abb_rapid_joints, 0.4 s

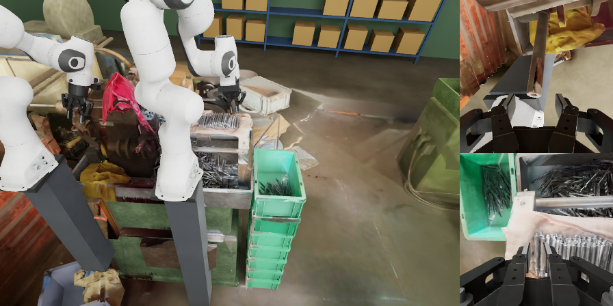R joints -28 -10 -3 -162 -17 154 121, 328 -509 462, 0 -14 -99, 2 99 -14, 17. L joints 9 -39 -56 -166 -30 111 -50, 166 173 480, -31 27 -91, -20 -96 -21, 50. Camera -751 -565 1117, 75 5 -65, 7 -100 1
T_ROB_R: MoveAbsJ [-27.8,-10.3,-2.7,-161.5,-16.8,154.1,120.7], vmax, fine, tool0;
T_ROB_R: g_MoveTo 16.9;
T_ROB_L: MoveAbsJ [8.5,-39.3,-55.7,-166.0,-30.1,110.7,-49.6], vmax, fine, tool0;
T_ROB_L: g_MoveTo 50.5;

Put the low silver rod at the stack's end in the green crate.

T_ROB_R: MoveAbsJ [-31.2,4.3,-3.2,-159.7,-28.7,166.8,130.2], vmax, fine, tool0;
T_ROB_R: g_MoveTo 17.0;
